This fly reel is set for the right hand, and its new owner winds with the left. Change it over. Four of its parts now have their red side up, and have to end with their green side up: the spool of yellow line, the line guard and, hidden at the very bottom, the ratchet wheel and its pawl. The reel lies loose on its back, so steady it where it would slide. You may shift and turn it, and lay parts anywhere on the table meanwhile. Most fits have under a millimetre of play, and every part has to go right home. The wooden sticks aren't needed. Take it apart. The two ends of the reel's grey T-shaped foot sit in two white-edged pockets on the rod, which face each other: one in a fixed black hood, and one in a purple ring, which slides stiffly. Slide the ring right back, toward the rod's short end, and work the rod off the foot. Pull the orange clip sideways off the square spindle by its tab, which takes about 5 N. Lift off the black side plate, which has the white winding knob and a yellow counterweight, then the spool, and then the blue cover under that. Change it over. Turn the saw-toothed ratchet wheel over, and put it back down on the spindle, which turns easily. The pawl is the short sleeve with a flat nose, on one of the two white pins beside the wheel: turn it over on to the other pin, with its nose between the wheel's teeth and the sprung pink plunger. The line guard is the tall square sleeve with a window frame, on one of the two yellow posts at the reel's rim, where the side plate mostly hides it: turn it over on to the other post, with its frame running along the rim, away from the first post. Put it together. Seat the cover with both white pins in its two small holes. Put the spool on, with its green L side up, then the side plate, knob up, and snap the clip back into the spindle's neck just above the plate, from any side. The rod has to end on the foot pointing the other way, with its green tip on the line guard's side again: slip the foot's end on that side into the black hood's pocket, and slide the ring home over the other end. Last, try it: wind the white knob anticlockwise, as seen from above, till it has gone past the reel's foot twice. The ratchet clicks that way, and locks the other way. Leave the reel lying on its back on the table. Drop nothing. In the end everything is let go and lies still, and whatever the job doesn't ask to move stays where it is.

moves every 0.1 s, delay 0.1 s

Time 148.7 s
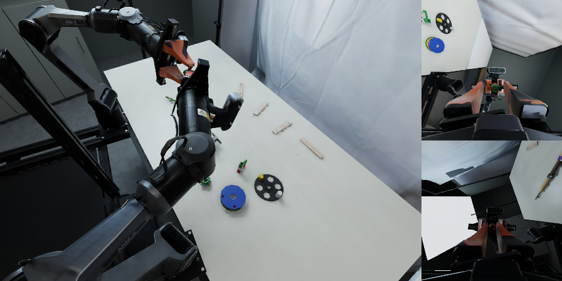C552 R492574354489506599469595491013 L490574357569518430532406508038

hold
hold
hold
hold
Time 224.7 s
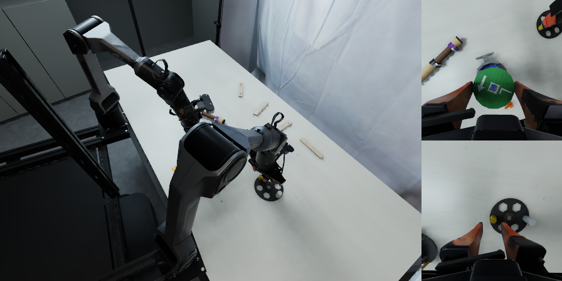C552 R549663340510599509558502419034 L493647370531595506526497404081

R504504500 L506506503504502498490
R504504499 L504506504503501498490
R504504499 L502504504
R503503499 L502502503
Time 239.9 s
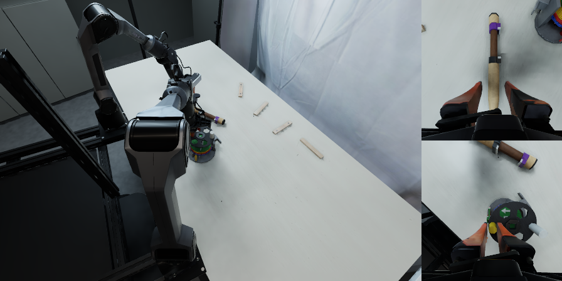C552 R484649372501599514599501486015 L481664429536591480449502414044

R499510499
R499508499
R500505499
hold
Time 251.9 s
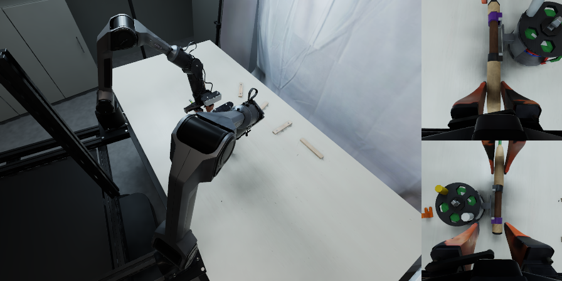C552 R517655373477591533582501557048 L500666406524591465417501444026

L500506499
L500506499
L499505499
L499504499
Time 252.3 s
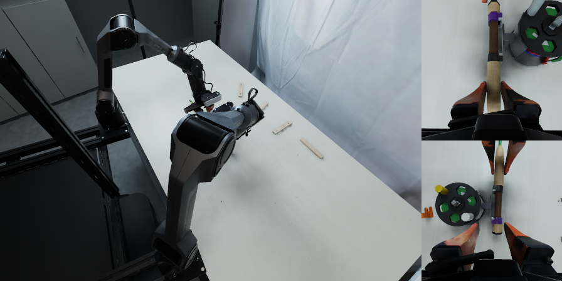C552 R517655373477591533582501557048 L500666405524591466417501444026

L500503499
L500501500
hold
hold
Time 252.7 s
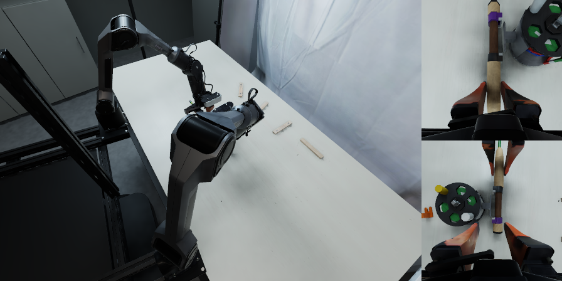C552 R517655373477591533582501557048 L500667405524591466417501444026

hold
L498499498
L496499496
L496499496
L496497495
L495495494501499499490
L498494496
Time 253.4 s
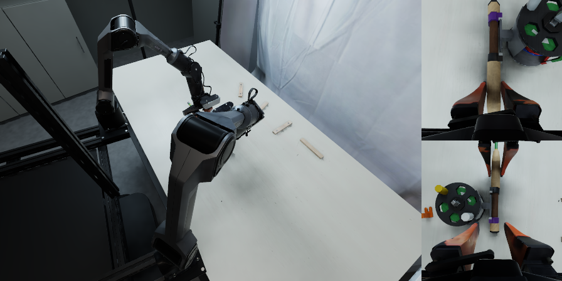C552 R517655373477591533582501557048 L498668404523591466418499443026

L500493497
L500494498
L500494498
L500495498
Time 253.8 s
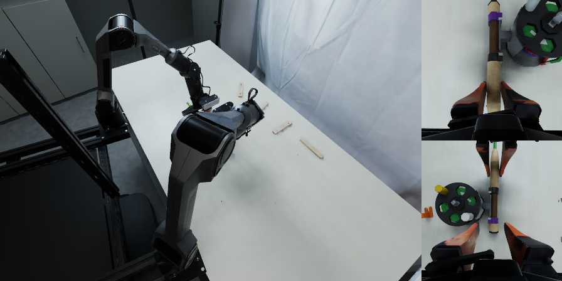C552 R517655373477591533582501557048 L497668404524591467418501443026

L500495498
L500496499
L500497499
hold
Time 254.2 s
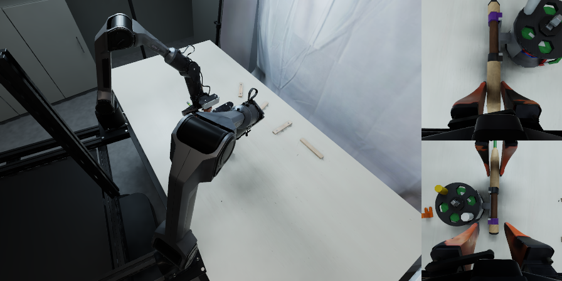C552 R517655373477591533582501557048 L498667403525591467418501443026

hold
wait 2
L500500498
L501500497
L502500495
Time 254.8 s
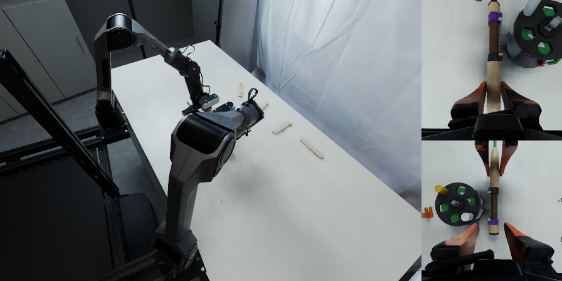C552 R517655373477591533582501557048 L498667403525591467418501442026

L503500494
L504500494
L504500494
L504500496
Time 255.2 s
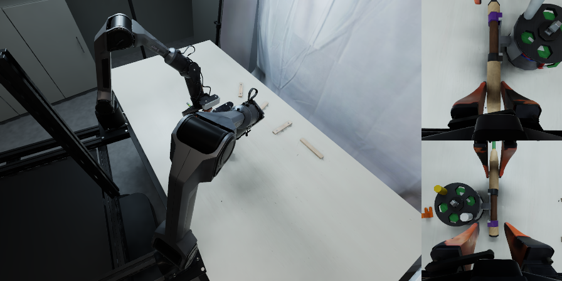C552 R517655373477591533582501557048 L498667401525591467419501442026

L503500497
L503500499
L503501500
L503500500
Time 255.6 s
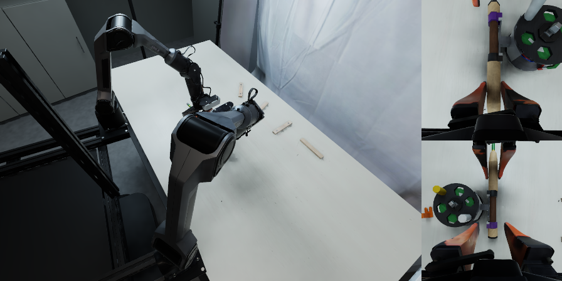C552 R517655373477591533582501557048 L498667401524591466419500442026

L503500500
L503501500
L502501500
L501501501
hold
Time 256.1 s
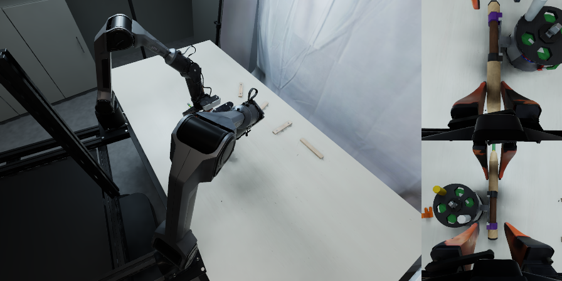C552 R517655373477591533582501557048 L499666400525591466418501442026

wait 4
L502500500500501501490
L503501498500502501490
L503501497500504501490
L503501496499504501490
L501501497
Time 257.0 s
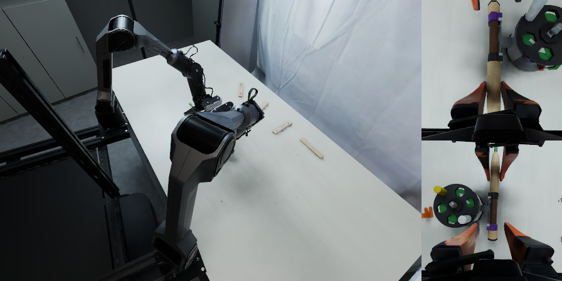C552 R517655373477591533582501557048 L500667400524591466417501445026

L500501498
L499501498
L499500498
L499500499
L499501499
L498501499
L498500499
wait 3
R500505498500502501500 L500500499
R501510497500504500500 L500500498500502500490
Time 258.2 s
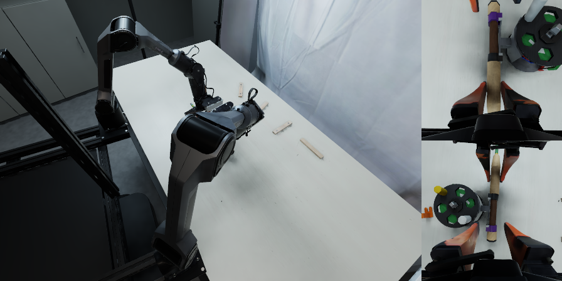C552 R517656373477591533582501557048 L501667400523591465416500446026

R501514495500505500500
R502515495501506500500
R502515497501504500500
R503513499
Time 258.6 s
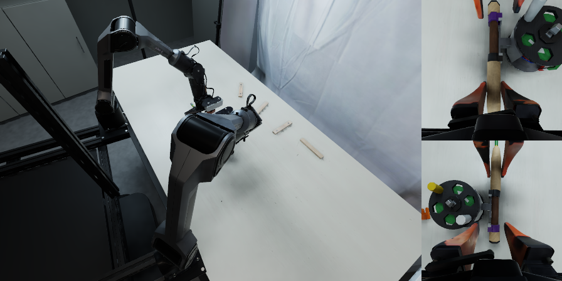C552 R517660371478591534585501553048 L501667400523591465415501447026

R503512500
R503510499
R502512499
R502513499
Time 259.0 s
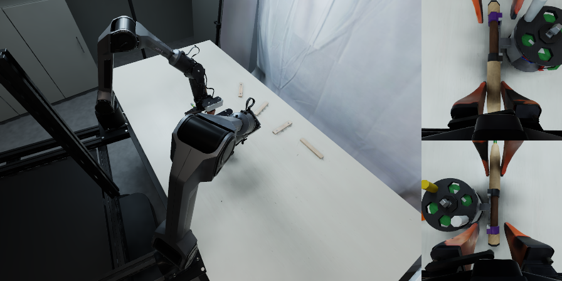C552 R517662371479591536585500552048 L501667399522591465415501447026

R502514499
R502514498
R501512498
R502509498
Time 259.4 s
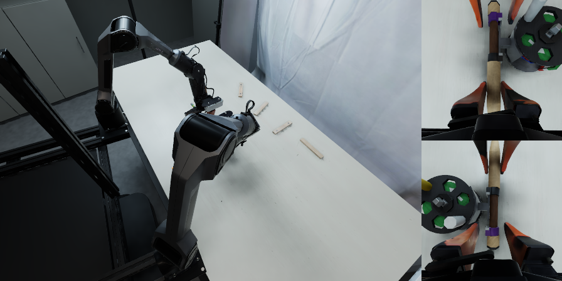C552 R517664371479591536585500552048 L501667399522591465415500447026

R502507498
R501506498
R501506498
R502506498
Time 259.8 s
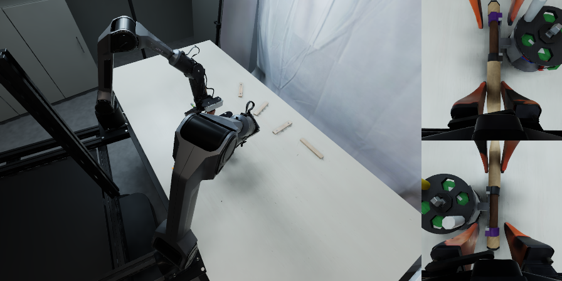C552 R517665371479591536585500552048 L501667399522591465415500448026

R502505499
R501503499
hold
hold
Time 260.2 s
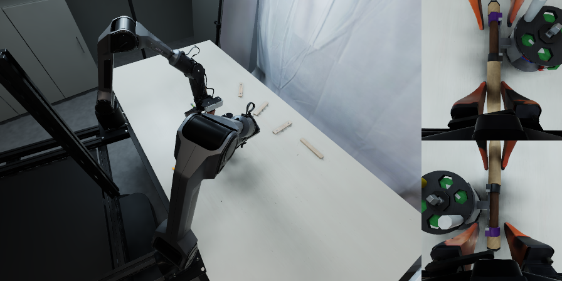C552 R517666371478591535586501552048 L501667399522591465415500448026

hold
R500500500500500500460
R500500500500500500460
R500500500500500500467
R501500500500500500473
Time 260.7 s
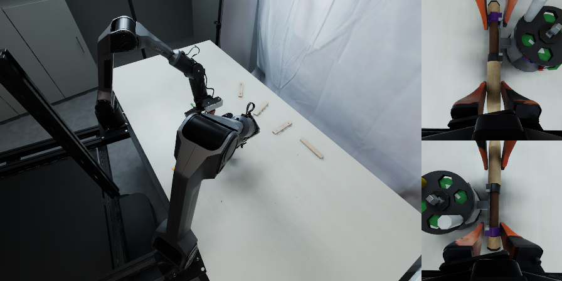C552 R517666371478591535586501552028 L501667399522591465415500447026

R500499500500500500473
R500499500500500500473
R499499502
R498498503 L501499500500501500490
R497497505
R496497506 L501498500501502499490
R494497510 L501498499
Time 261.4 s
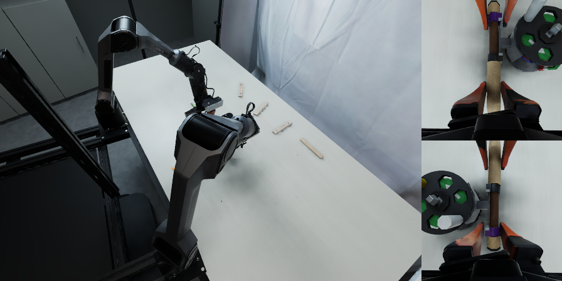C552 R517666371478591535586501551028 L501667399522591465415500448026

R493497513 L501499498
R494496512 L501498498
R494496513 L502498498
R494496513 L502498497
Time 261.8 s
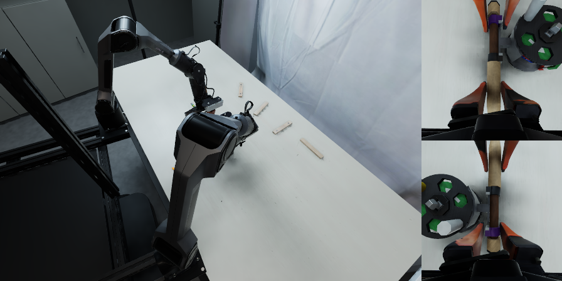C552 R516666372478591534586501551028 L501667399522591465415500448026

R494496514 L502498497
R493496514 L502498497
R493496514 L502499497
R494496513 L502499497
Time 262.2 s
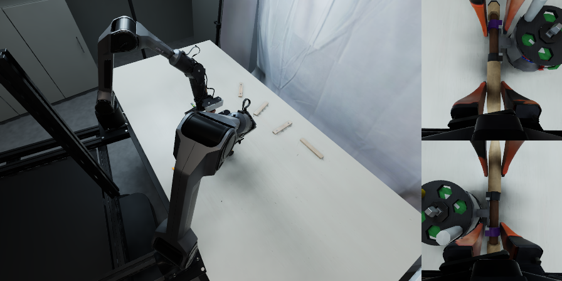C552 R515666375478591534586501551028 L501667399522591465415500448026

R495496510 L501499498
R497496508 L501499498
R497496507
R497496507
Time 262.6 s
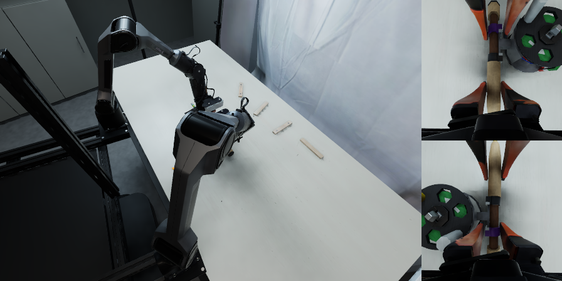C552 R514666376479591534586501552028 L501667399522591465415500448026

R497496507
R497496507
R498496507
R498496506
R498496506
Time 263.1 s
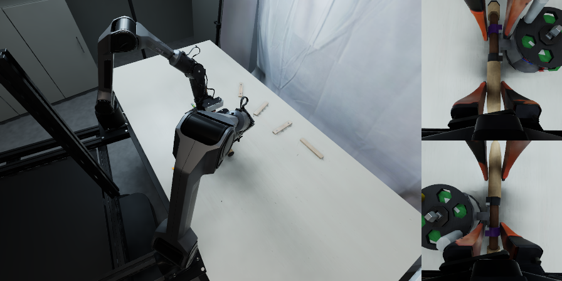C552 R514666376479592534586501552028 L501667399522591465415501448026

R497496506
R499498503501501500514 L499500501
R501499500501501500508 L499501502
R501486500501500500505 L499501502
R502472498 L498501504499497501490
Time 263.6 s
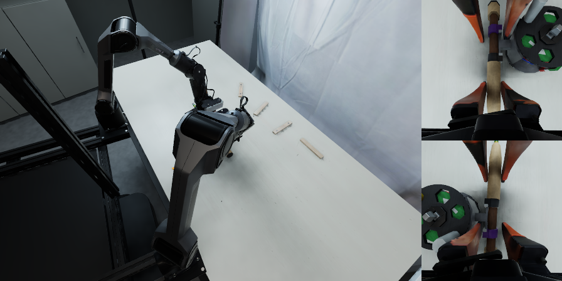C552 R514666376478592533586501551037 L501667398522591465413502451026

R500459498 L498501504499497502490
R500448499 L498502504499496502490
R500449497 L498501505498495502490
R486462489498497498500 L498502506498495502490
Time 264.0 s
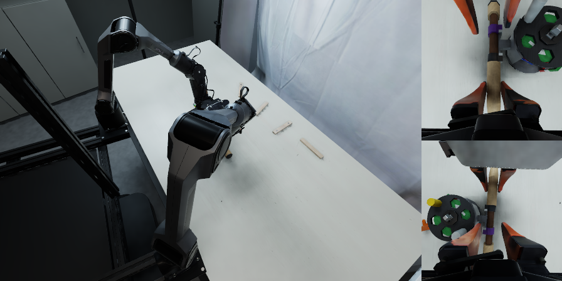C552 R514655377479591535586500551036 L501667398522591465412503453026

R473473483496495498500 L498501507499495502490
R466479481495493498500 L498501505499495502490
R461487477494492498493 L499501504499496502490
R460494474494492497493 L500501504499497501490
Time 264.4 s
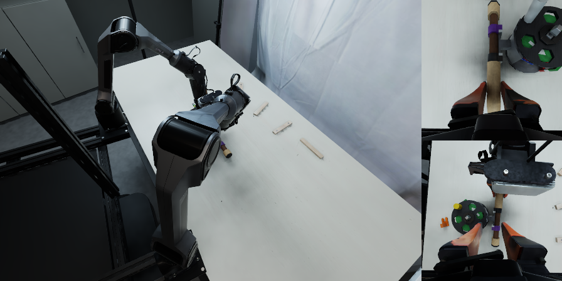C552 R506645375479592533584500554034 L501667398521591465412502452026

R461497473494492497500 L501501503
R463499471494492497495 L501501502
R465499469494492496500 L502501501
R466500468494492496500 L502501501
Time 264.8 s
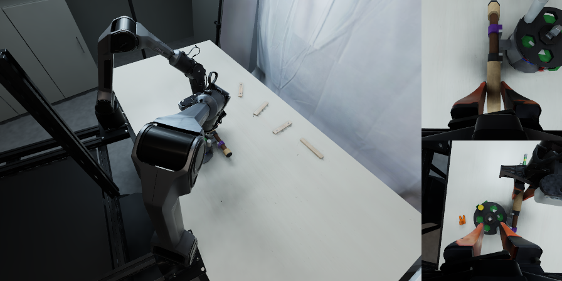C552 R493644368479594526579501561026 L500667398521591464413501451026

R468502465495492495500
R471505463495492495500
R473506462495492495500
R478516467496493495500
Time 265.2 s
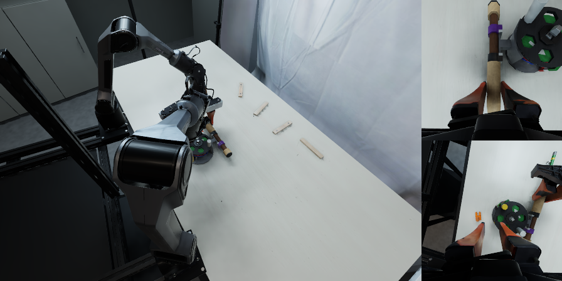C552 R481644357480596518573502568025 L500667398521591464413500451026

R483525472498493495500
R487528477499494496500
R493519485500496497500
R498517492501498498500
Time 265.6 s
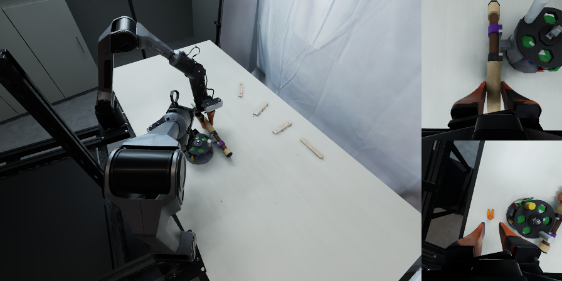C552 R474652348483598513569503572025 L500667398521591464413500450026

R501518496
R502520497
R502520496
R501517496
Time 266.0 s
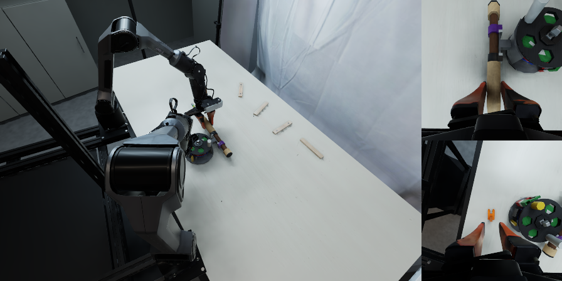C552 R474657348484598514569501572025 L500667398521591464413500450026

R500514496
R500513496
R500513496
R500513495
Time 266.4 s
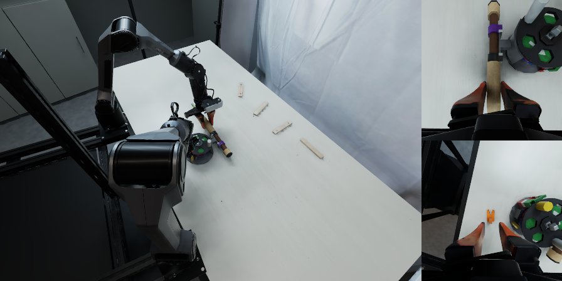C552 R474660348484598515569500572025 L500667398521591464413500450026

R500512495
R500509495
R500506495
R500505495
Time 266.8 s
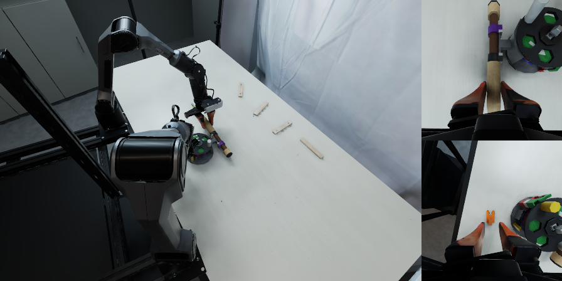C552 R474663348484598515569500572025 L500667398521591464413500450026

R500504494
R500503495
R500502497
hold
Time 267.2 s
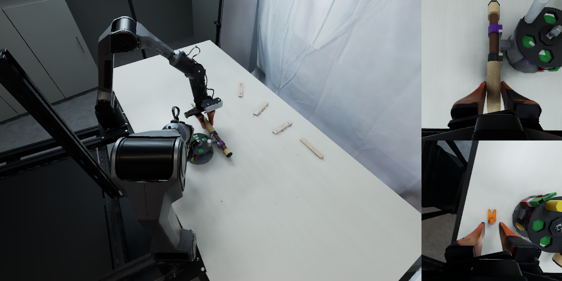C552 R474664347484598514568501573025 L500667398521591464413500450026

hold
hold
R499506500
R499511499
R499513499499500499500
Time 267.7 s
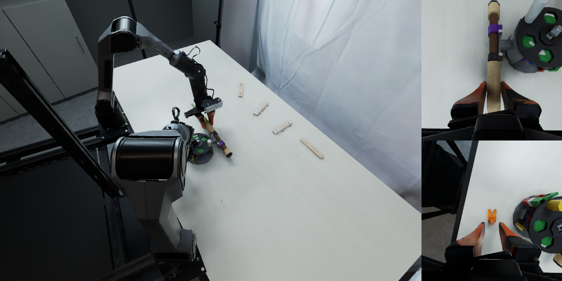C552 R474665347484598514568501573025 L500667398521591464413500450026

R499512500
R499510501
R500509501
R500509500
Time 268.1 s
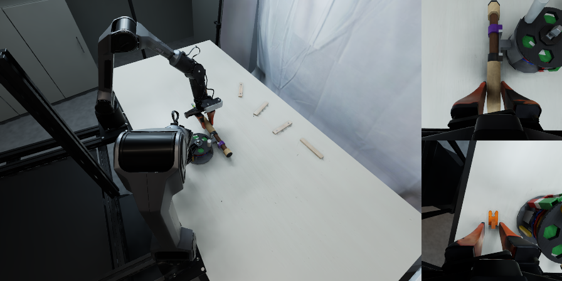C552 R474669346485598513568501573025 L500667398521591464413500450026

R501509500
R500507501
R500504501
hold
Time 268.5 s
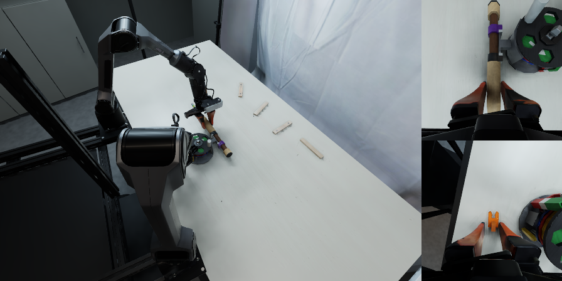C552 R474671347485598513568501573025 L500667398521591464413500450026

hold
hold
R500500500501500500475
R500500500501500500475
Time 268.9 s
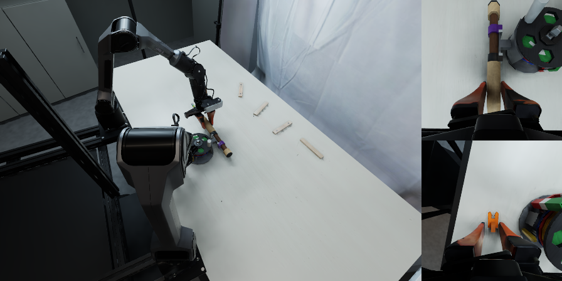C552 R474672347485598513568501573018 L500667398521591464413500450026

R500500499500500500490
R500500499500500500494
R500500500500501500494
R500500499500500500494
R501490500
R501480499
R500481500
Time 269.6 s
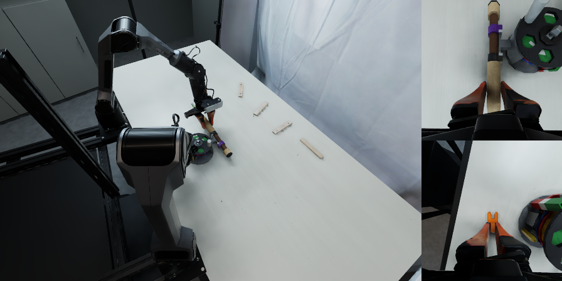C552 R474671347485598513568500573007 L500667398521591464413500450026

R501486501
R501492503
R501494504
R501494504
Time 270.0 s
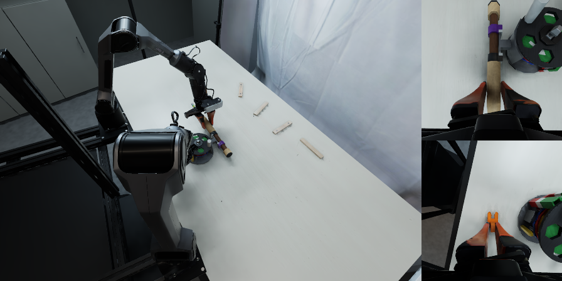C552 R473668346485598513568501573007 L500667398521591464413500450026

R501494504
R501495504
R501497502
R501498501
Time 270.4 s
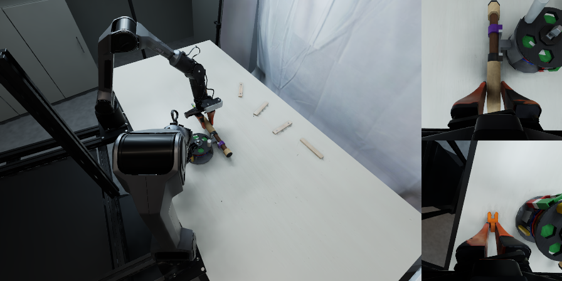C552 R474667347485598513568500573007 L500667398521591464413500450026

hold
hold
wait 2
R501477501500502500494
R502454501
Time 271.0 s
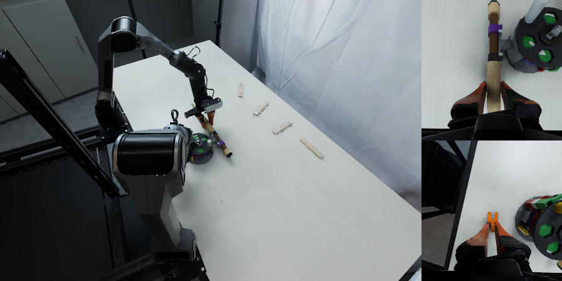C552 R474666347485598514568500573007 L500667398521591464413500450026

R506454504500510500494
R510465505498517499494
R513483506497523499494
R514492508498524499494
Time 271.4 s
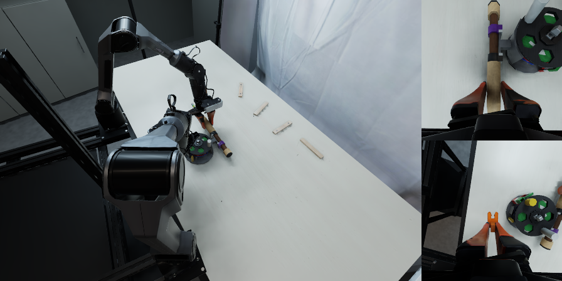C552 R476652349487598515576500565007 L500667398521591464413500450026

R515498509499524499494
R515501510499524500494
R515503510499524500494
R514505510499525500494
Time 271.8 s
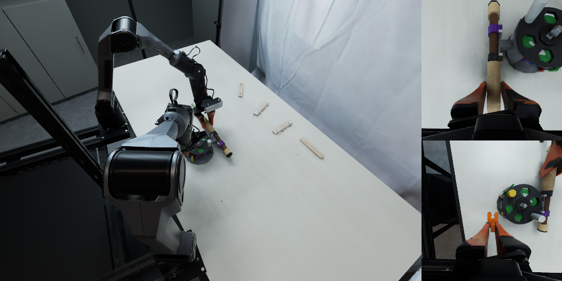C552 R480650352492598517591500541007 L500667398521591464413500450026

R515505511499525500494
R515505512500525500494
R515504513501524500494
R515505513502524500494
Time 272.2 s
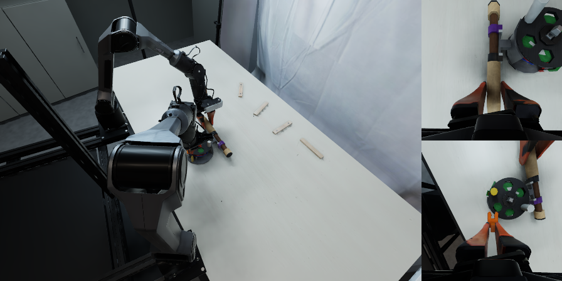C552 R485650354498598518599500514007 L500667398521591464413500450026

R511504510502516500494
R510504509502514500494
R509504509501513500494
R509505510501514500494
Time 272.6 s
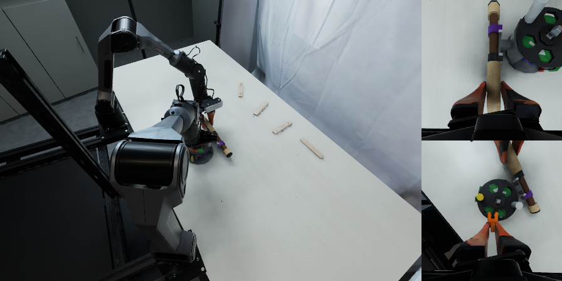C552 R489650357501598519600500494007 L500667398521591464413500450026

R507505508501510500494
R504507506501506500494
R503510506501503500494
R503512506501502500494
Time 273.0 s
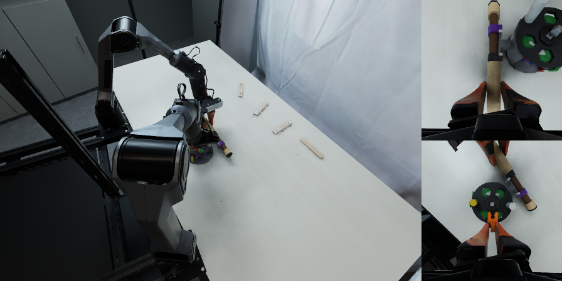C552 R491651359503598520598500483007 L500667398521591464413500450026

R502512505
R501510503
R501509501
R501508500
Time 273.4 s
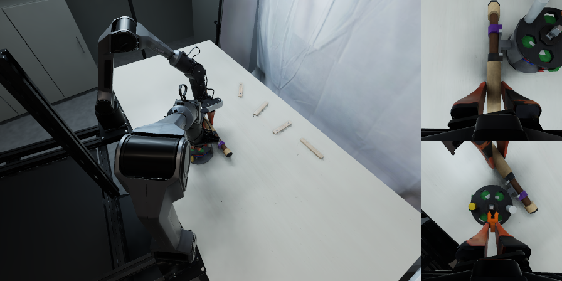C552 R491652360504598521598500481007 L500667398521591464413500450026

R501508499
R500508499
R500508499
R500506499
R500504499
